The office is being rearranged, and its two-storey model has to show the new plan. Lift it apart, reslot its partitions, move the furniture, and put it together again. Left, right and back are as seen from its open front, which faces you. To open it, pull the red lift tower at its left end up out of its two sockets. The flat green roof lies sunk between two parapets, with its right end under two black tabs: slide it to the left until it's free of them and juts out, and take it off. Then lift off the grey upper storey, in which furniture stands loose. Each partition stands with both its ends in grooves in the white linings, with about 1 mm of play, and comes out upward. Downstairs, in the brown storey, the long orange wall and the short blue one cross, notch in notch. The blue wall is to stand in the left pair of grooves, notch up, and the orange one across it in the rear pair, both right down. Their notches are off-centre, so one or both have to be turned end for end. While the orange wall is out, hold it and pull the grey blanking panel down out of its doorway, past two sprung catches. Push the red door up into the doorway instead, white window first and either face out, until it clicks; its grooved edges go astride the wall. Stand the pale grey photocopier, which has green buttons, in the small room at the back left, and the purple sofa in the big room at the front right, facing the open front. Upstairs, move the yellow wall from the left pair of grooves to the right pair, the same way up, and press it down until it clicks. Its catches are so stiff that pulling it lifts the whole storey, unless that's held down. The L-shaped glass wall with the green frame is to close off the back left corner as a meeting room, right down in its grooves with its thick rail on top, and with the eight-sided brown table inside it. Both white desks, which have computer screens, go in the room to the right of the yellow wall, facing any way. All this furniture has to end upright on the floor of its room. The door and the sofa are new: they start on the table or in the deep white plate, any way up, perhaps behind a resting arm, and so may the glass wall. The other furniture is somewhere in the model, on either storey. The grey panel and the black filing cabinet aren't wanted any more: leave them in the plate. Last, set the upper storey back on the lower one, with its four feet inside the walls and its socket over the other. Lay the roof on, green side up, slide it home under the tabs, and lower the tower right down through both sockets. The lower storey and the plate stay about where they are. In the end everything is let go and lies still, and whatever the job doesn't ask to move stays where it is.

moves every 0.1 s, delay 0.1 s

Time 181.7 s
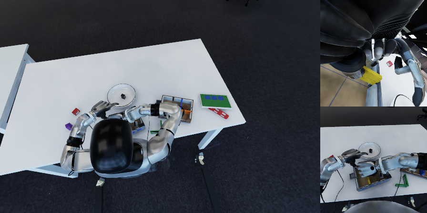C560 R438690335478587544589500545008e510652330 L429685349545588515541465584084e391676284

R502502501 L485477514506493500500
R502502501 L482484516506492500500
R501502500 L483489515506493500500
R501502500 L485492514506494501500
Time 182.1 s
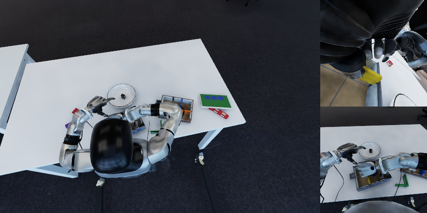C560 R438690335478587544589500545008e510652330 L425679353544587522536461585084e390675286

L486494512505494501500
L489495509504496502500
L491495508503496501500
L492496507503497501500
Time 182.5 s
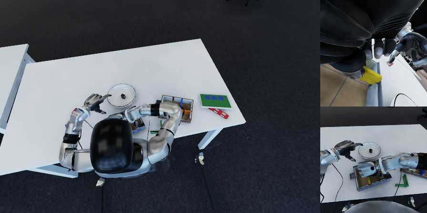C560 R438690335478587544589500545008e510652330 L421677357541586529530457585084e390674287

L492496507504497501500
L492496507504497501500
L494495507503497501500
L496496504
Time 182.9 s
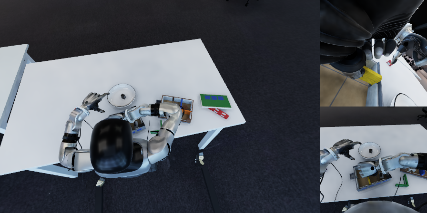C560 R438690335478587544589500545008e510652330 L419677359540586532528455585084e390674287

L498497503
L498498501
L499498501
L499497501
L499497501
L500498501
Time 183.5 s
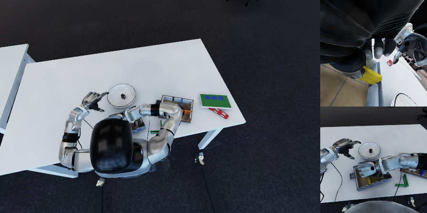C560 R438690335478587544590500545008e510651330 L418677360539586533527455585084e390674288

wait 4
R503481502
R505463503
R513457507
R518464506499499503497
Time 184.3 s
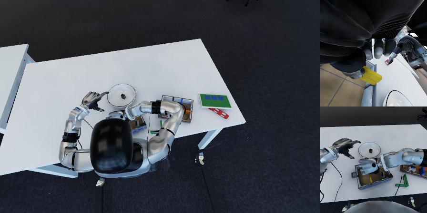C560 R441682337480587546590497543008e512647329 L418676360539586534527454585084e390674288

R519486506499498503497
R512499504499498503497
R506506502
R506506504
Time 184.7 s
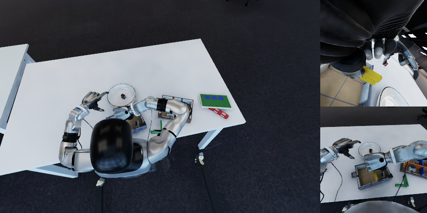C560 R447680338478587543590500544008e517644327 L418676360539586534527454585084e390674288

R505505504
R505506504
R505506504
R505505504
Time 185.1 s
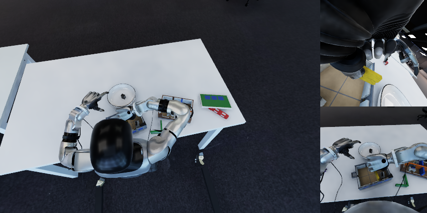C560 R449682339478587544589501545008e518645326 L418676360539586534527454585084e390674288

R504505503
R502503502
hold
hold
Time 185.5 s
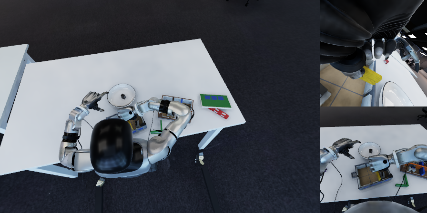C560 R450684340478587544589501545008e519646326 L418676360539586534527454584084e390674288

hold
hold
R502498502
R505498503
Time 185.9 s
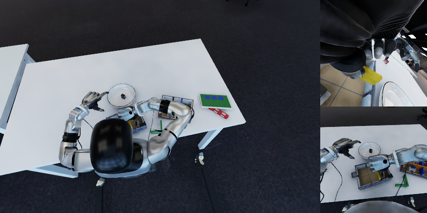C560 R450684340477587544589501545008e519646326 L418676360539586534527454584084e390674288

R507498504501501500497
R507498504
R506497503500501500497
R503498501
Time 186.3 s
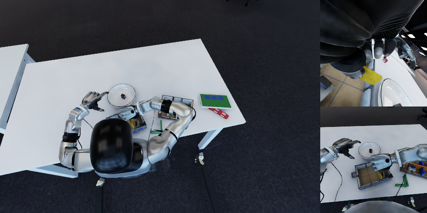C560 R453683342478587544590501543008e521645325 L418676360539586534527454584084e390674288

R501498501
R499498501
R499498500
R499498500
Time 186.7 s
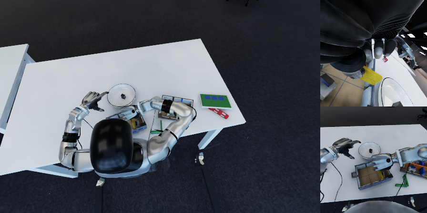C560 R453684342479587544590500543008e521645324 L418676360539586534527454584084e390674288

R499498500
R499498500
R499498500
R499498500
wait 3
R499503499
R499506499
R499507499
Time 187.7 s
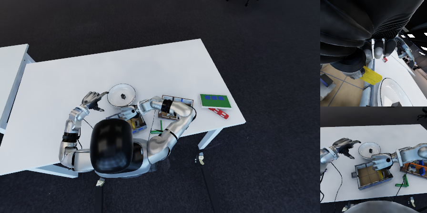C560 R453683342478587544590501543008e521645325 L418676360539586534527454584084e390674288

R500505499
R500504498
R501503498
R501503498
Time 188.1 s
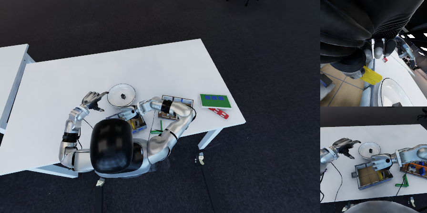C560 R453684342478587545590501543008e521646325 L418676360539586534527454584084e390674288

R501503498
R501503499
R501502500
R501502500
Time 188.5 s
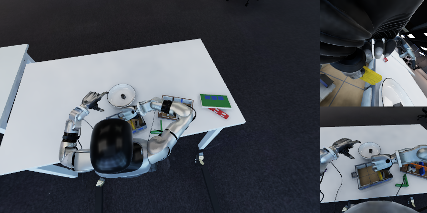C560 R453684342478587544590501543008e521646325 L418676360539586534527454584084e390674288

hold
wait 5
R500502500
R500505500
R500506500
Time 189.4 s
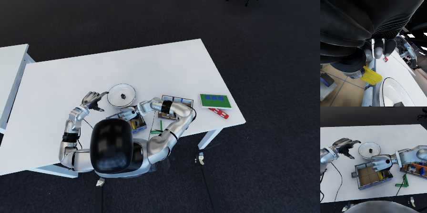C560 R453685342478587544590501543007e521646324 L418676360539586534527454584084e390674288

R500507500
R499506500
R499507500
R500508499
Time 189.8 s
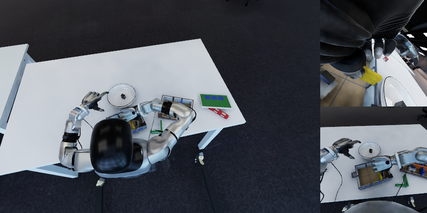C560 R453687342478587545590501543007e521648324 L418676360539586534527454584084e390674288

R500509499
R500508499
R500508500
R500508500
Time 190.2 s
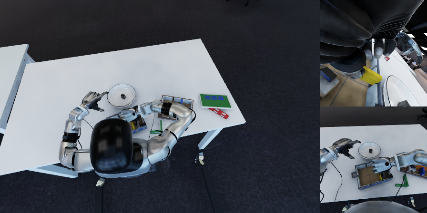C560 R453690342478587544590501543007e521649325 L418676360539586534527454584084e390674288

R500507500
R500507500
R500508500
R500508500
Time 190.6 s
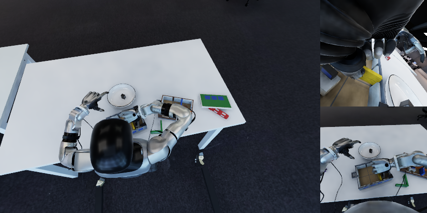C560 R453692341478587544590501543007e521650325 L418676360539586534527454584084e390674288

R500508500
R500509499
R500509499
R501507499
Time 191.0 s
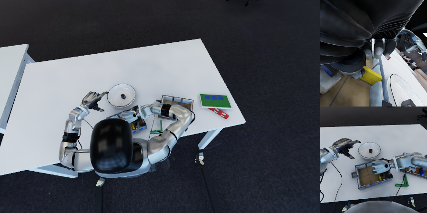C560 R453695342477587544590502543007e520651325 L418676360539586534527454584084e390674288

R500503500
hold
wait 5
R501501499500500499526
R501501499500500499526
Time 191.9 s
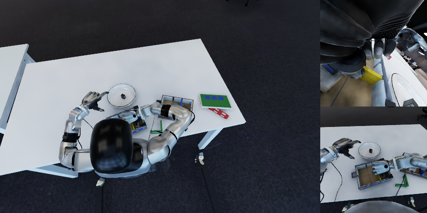C560 R453695342477587544590501543009e520652325 L418676360539586534527454584084e390674288

R500501499500500500516
hold
hold
hold
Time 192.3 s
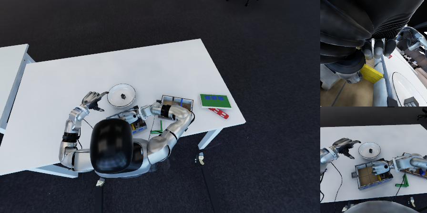C560 R453696342479587544590501543025e520652325 L418676360539586534527454584084e390674288

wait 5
R500487500
R500475501
R503467500499503500500
R505467499498505500500
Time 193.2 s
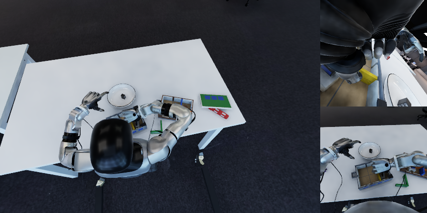C560 R453691343478586546591500542025e521649324 L418676360539586534527454584084e390674288

R512478500497512501491
R517487501496517502491
R520495503496521503500
R520498504496522503500
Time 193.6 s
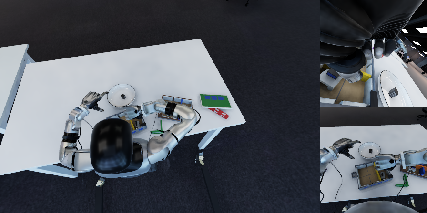C560 R459684343487587547597501525021e526645319 L418676360539586534527454584084e390674288

R520499504496522503500
R520499504497522503500
R520499504497522503500
R521500505497522503500
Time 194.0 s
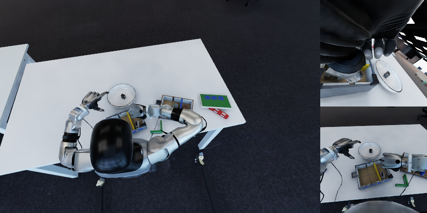C560 R466684345496588547600504502021e531645314 L418676360539586534527454584084e390674288

R521500506497523503500
R521501505496523503500
R521500505496523503500
R522501505496523503500
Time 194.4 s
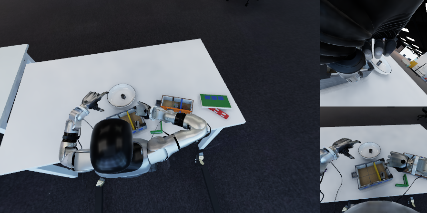C560 R474684347507590543596507471021e535644307 L418676360539586534527454584084e390674288

R523501505497523503500
R523502505497523502500
R523502505497523502500
R523503505496523502500
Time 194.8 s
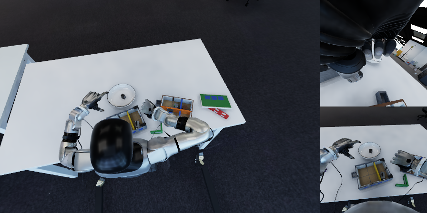C560 R482684349515591538584508447021e537643304 L418676360539586534527454584084e390674288

R525504505496523502500
R525504504495523502500
R526505504495523502500
R525504504495523502500
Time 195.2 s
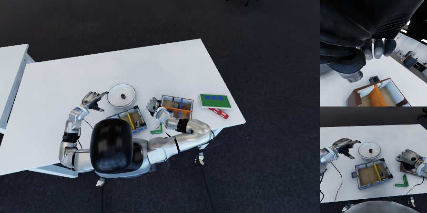C560 R489684351521593530567508426021e537643302 L418676360539586534527454584084e390674288

R526505504496524502500
R525504503496524502500e501508500
R525505503496523502500
R524500507498523502500
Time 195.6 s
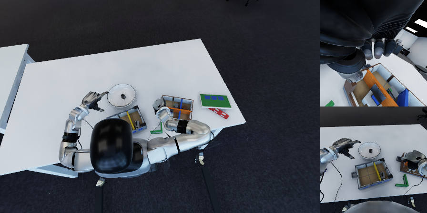C560 R497686351525595516544503410021e537644302 L418676360539586534527454584084e390674288

R525496510500523501500
R526500508498523501500
R527500507498523500500
R526500507498523501500
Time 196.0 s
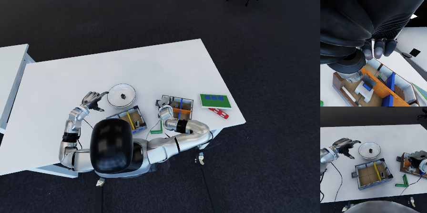C560 R504686353526596508522502403021e537646304 L418676360539586534527454584084e390674288

R525500507499522501500
R523500505499520500500
R519500504499516500500
R513501503499510499500
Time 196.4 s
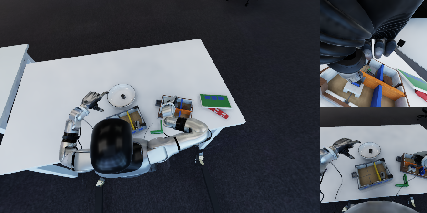C560 R511686355526597499498500400021e536647306 L418676360539586534527454584084e390674288

R511501502499508499500
R510501502499508499500
R511500503500509499500
R511501503500509500500
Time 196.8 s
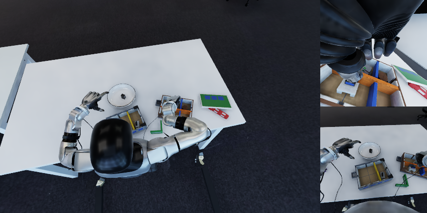C560 R513686356525597495488498401021e535648307 L418676360539586534527454584084e390674288

R512501503499509500500
R510500502499507499500
R507500501499504499500
R504501500
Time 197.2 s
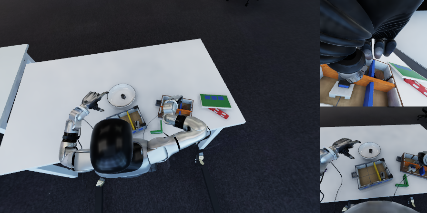C560 R516686357524597493480497402021e535648308 L418676360539586534527454584084e390674288

R503501500
R503501500
R503501500
R502501501
R502500501
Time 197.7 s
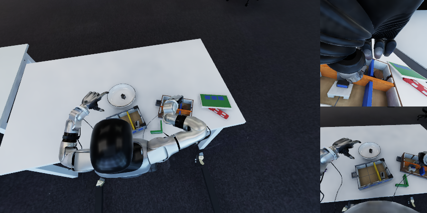C560 R517686357524597492479497402020e535648308 L418676360539586534527454584084e390674288

hold
hold
hold
R506504499
